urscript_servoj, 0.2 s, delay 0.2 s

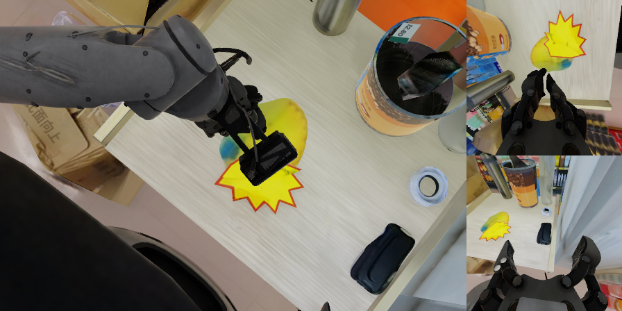R joints -138 -67 85 -113 -76 7 -21, 252 -244 143, 96 14 -26, 15 -99 2, 121. L joints 55 -59 -37 -104 76 -52 -54, 365 60 135, 20 -35 -91, -92 26 -30, 0. Camera 210 -40 1023, 12 10 -99, 63 -78 0
servoj([-2.4086, -1.1689, 1.4862, -1.9796, -1.3336, 0.1289, -0.3674]) # right
rq_move(0) # right
servoj([0.9635, -1.0276, -0.6399, -1.8065, 1.3317, -0.9009, -0.9452]) # left
rq_move(255) # left

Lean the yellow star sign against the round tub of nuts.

servoj([0.7672, -1.1663, -0.4246, -1.5981, 1.3699, -0.9778, -0.8965]) # left
